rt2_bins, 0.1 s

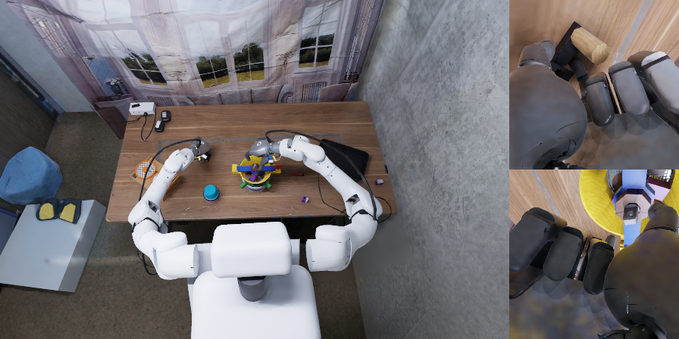R 486 -32 197, 0 0 -100, -73 -68 0, 58, tips -57 -135 232, -54 -205 233, -17 -148 130, 6 -146 128, 25 -145 122. L 648 250 13, 19 37 -91, 94 -33 6, 30, tips -79 146 219, -79 184 219, -37 148 124, -17 150 123, 3 155 118. Camera -130 -5 1335, 46 -2 -89, -5 -100 -1

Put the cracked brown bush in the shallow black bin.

0 128 129 122 130 128 122 93 128 128 128 128 128 128 128 128 128 128 128 128 128 128 128 127 127 133 128 128 128 167 128 128 128 128 128 128 128 128 128 128 128 128 128 128 128
